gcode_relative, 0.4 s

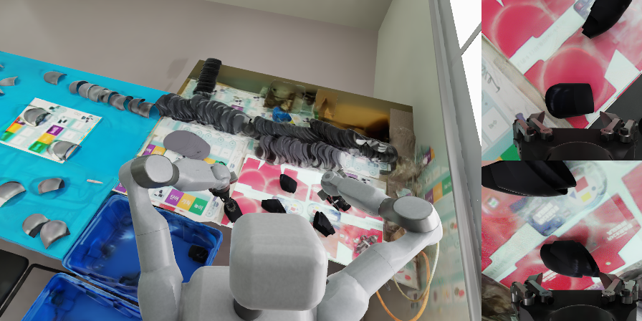R 542 -467 122, 27 -42 -87, 84 55 0, 89. L 475 78 135, 9 -15 -98, -88 -48 -1, 88. Camera -88 24 1332, 56 0 -83, 2 -100 1

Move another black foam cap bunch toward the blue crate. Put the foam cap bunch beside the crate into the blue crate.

T1 G91 G1 X6.2 Y-9.6 Z-21.9 A0.1 B-0.1 C1.9 S89.4
T2 G91 G1 X1.9 Y-3.7 Z-25.7 A0.0 B0.0 C0.0 S89.3
